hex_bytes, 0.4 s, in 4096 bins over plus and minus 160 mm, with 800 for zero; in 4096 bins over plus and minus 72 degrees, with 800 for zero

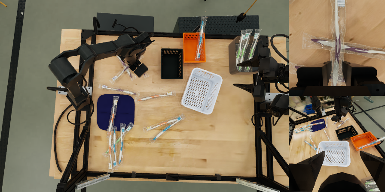R 360 622 143, -74 65 14, 28 12 95, 79. L -66 849 250, -1 100 -1, -69 0 72, 18. Camera 873, 0 100 10, 100 0 0

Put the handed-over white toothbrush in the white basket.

9DE59D8429528BE65200E7FD8025F4800800800FFF
